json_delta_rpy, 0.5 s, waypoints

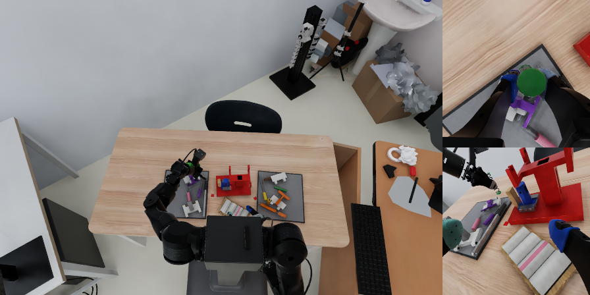R 184 -38 112, 88 45 -11, 37 -82 -44, 94. L 397 160 73, 38 -29 -88, -60 -80 0, 17. Camera -111 17 1246, 47 2 -88, 2 -100 -2

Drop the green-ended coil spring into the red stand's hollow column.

{"right": {"position": {"x": 0.0, "y": 0.1, "z": 0.0}, "rotation": {"roll": -0.1, "pitch": 0.1, "yaw": 0.0}, "grip": 1.00}, "left": {"position": {"x": 5.5, "y": -3.1, "z": 13.1}, "rotation": {"roll": -0.6, "pitch": -1.0, "yaw": -0.3}, "grip": 0.00}}
